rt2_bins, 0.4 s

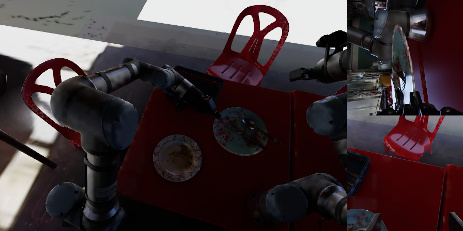R 378 -447 412, 46 -2 -89, -2 -100 1, 87. L 355 -185 183, -59 -77 -24, 14 19 -97, 3. Camera -103 -2 997, 49 1 -87, 1 -100 0

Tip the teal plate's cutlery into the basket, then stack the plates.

0 128 128 128 128 128 128 1 128 128 127 128 128 128 255
